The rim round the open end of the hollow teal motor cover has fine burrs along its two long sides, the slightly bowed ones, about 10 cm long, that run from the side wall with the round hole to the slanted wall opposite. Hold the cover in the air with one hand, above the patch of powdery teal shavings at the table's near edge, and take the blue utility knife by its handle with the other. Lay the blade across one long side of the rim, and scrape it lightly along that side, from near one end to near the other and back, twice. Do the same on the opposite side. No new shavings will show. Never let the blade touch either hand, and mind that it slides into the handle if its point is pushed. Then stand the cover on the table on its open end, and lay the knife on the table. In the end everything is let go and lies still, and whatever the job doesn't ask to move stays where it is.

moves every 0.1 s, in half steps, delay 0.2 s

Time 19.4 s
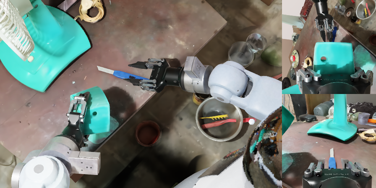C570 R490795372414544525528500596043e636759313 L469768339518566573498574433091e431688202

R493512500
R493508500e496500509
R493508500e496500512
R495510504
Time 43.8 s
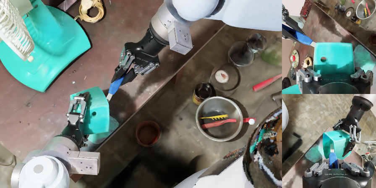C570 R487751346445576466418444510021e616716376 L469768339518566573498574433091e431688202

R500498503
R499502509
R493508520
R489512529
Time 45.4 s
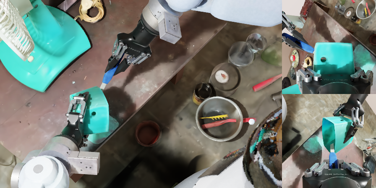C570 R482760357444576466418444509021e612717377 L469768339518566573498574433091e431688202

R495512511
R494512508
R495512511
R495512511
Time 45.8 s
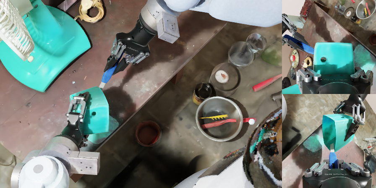C570 R481761358445576466418444509021e612717377 L469768339518566573498574433091e431688202

R496508509
R497504505
R498502503
R498502503
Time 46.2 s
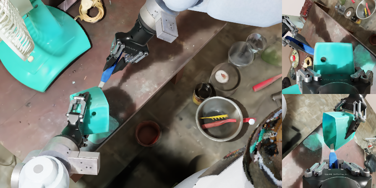C570 R480763359445576466418444509021e612717376 L469768339518566573498574433091e431688202

R498502503
R498502503
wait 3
R522496521497504500490
R546492539494508501490
R551492543496508499490
R531504522490516500490 L487504498501502513490
R518514510482526505490 L476508496500506524490
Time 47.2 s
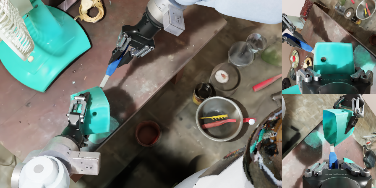C570 R485762364442575466419443514021e616717376 L469768339519566573498574433091e431688202

R519524508479530505490 L475506497499508529490
R515524506480530503490 L474504499500508532490
R512522501480528503490 L474504499500510532490
R510522500479528505490e538522470 L475506497499510529490
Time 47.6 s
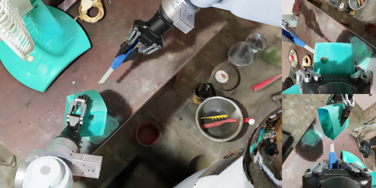C570 R487764368433568470426443535021e625718372 L465770338510569572482572433091e430688202

R510524500478530504490e536524469 L472504498501508530490
R508524499478530504490 L472504498501508530490
R508522499479528505490 L475506497499508529490
R508522499479528505490 L474506499501508530490
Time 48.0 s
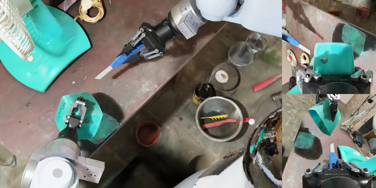C570 R488767369425561476439447559021e632721367 L460772337500570571462566435091e430688204

R507524497478530504490 L475504497501510530490e500510500
R505524496478528504490 L476506496499510529490e500512500
R506524495479528505490 L476508496499508529490
R507524497479530505490 L475510494499508529490
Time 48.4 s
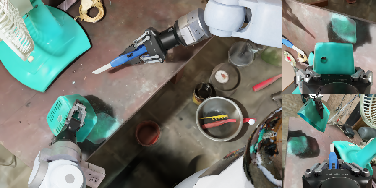C570 R488771371418555486457455578021e638724362 L455773336490569572444556438091e430688205

R506524495478528504490 L477510494499508529490
R503522495479528505490e514534463 L475510494499508529490
R500522493478528507490e510540458 L476512496499508529490
R501524488477528506490 L475514494499508529490
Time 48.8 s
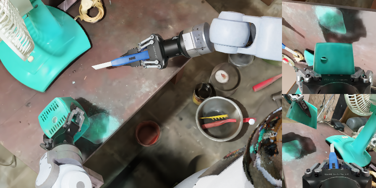C570 R488776372413550498478466591021e641728356 L450775335479566572430542442091e429690206

R502526494478528507490 L475516494499508529490
R499524494478528507490 L473516493498508530490
R500528493478528507490 L473520493498508530490
R499526494478528507490 L473522493499508529490e500520503
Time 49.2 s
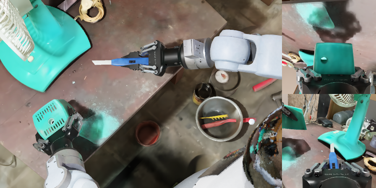C570 R488781373412546510500479598021e642736348 L445777334470560574419525447091e429691207

R500536493478528507490 L474532492498508528490e501524506
R499540494478530507490 L471540492498508528490
R500550493485518504490 L482546495497504518490
R500550493492506501490 L490548493498500506490
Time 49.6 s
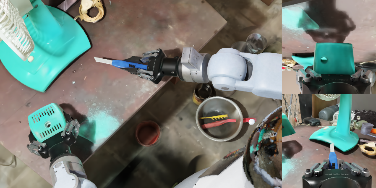C570 R488787374413545523523494597021e641744340 L440781334463554576412506453091e429694209

R502546497e493516478 L497538498
R500536490e495516479 L496532499
R499528494497500500490 L497524500
R500522497 L497520500
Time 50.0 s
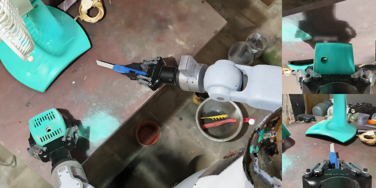C570 R488796374415545526529499596021e639749335 L438790333461552576411501454091e428698213

R499516494 L497516500
R499512492 L497510500
R500510490 L497506500
R498510489 L497508500
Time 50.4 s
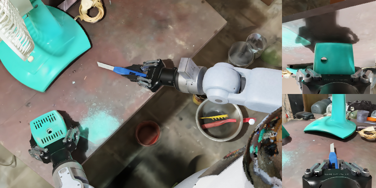C570 R488800374415545527530499595021e639750333 L438794333461553576411501454091e428699215

R498512489 L500510500
R497510490 L500506500
R499508492 L499504502
R499506492 L497504500
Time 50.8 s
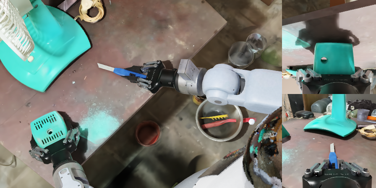C570 R488802374415545527530499595021e638750333 L438795333461553576411501454091e428700216

R497504490 L497504500
R497502490
R498502489
R498502489
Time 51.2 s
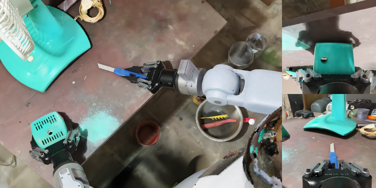C570 R488802374415545527530499595021e638751332 L438796333461553576411501454091e428700216

R498502489
R499502492
R499502494
hold
L500502500
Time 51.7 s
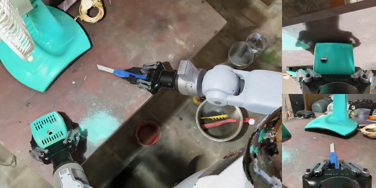C570 R488802374414545526529500596021e638751332 L438796333461552576411501454091e428701216

L500506500
L500508500
L500508500
L500508500
L500508500
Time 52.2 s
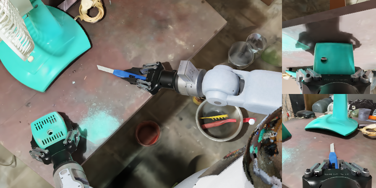C570 R488802373414545526529500596021e638751332 L438797333461552576411501454091e428701217

L501508498
L500500500
hold
hold
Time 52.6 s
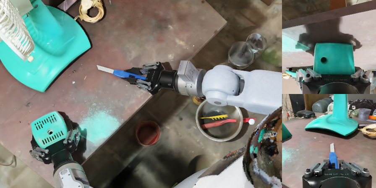C570 R488802373414545526529500596021e638751332 L438797334461552576411501454091e428702217

hold
hold
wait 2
R502500501499502502535 L498502499502500501514
R502500501499502502535 L500502500502500501513
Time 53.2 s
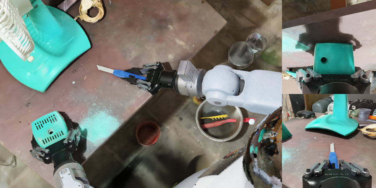C570 R488802373414545526529500596021e638751332 L438797334461552576411501454091e428701217

R502500501500502500530 L500502500500500500512
R502500504500500500512 L500500503500500500505
L500498503
R502500504 L500496503
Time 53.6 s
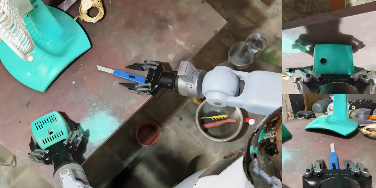C570 R488803373414544526529500596053e638751332 L438798333461552576411501454103e428702217

R501500506
R501500506
R502500504
R502500504
R505470503 L513482475
R509442501 L526464450
R519422494 L537460433
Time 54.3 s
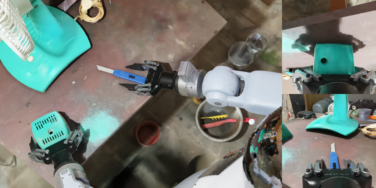C570 R488802373414545525529501596055e639750332 L438797333461552576411501454103e428701216

R530424482 L542460434
R542434478 L542460434
R545436478e552462485 L540460433
R525456486e531480487 L526478460e519486452
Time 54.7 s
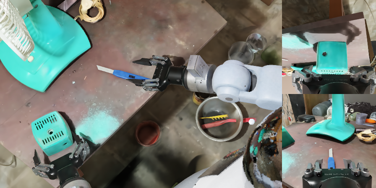C570 R495790371415546526529501596055e646745333 L445787319461551577411501454103e431696204

R504478491 L512496484e511500478
R496490495 L504502498
R495490497 L502504497
R495490497 L504504498
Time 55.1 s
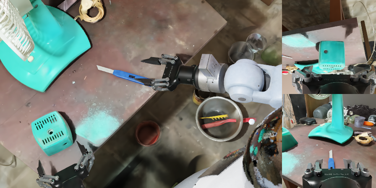C570 R499786370415545526529500596055e651741331 L448784315461551576411501454103e433693197

R495490497 L502504497
R497492498 L501502498
R497494498
R498496499
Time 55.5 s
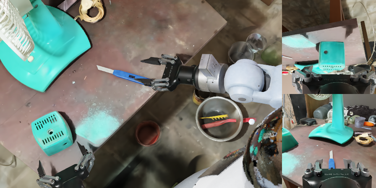C570 R499785370414545526529500596055e651741331 L448784314461552576411501454103e433693197

hold
hold
hold
hold
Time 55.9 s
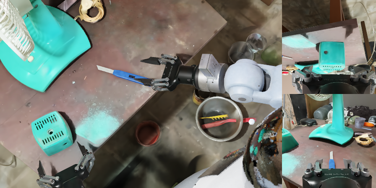C570 R499785370414545526529500596055e651741331 L448784314461552576411501454103e433693197

hold
hold
hold
hold
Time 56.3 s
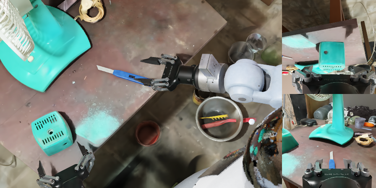C570 R499785370414545526529500596055e651741331 L448784314461552576411501454103e433693197

hold
hold
hold
hold
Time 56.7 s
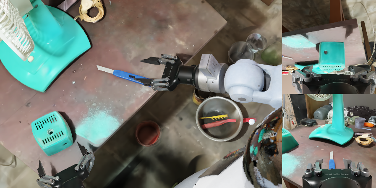C570 R499785370414545526529500596055e651741331 L448784314461552576411501454103e433693197

hold
hold
hold
hold
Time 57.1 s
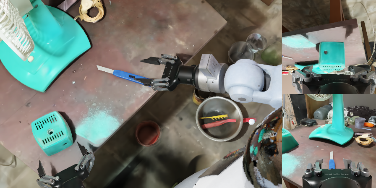C570 R499785370414545526529500596055e651741331 L448784314461552576411501454103e433693197

done
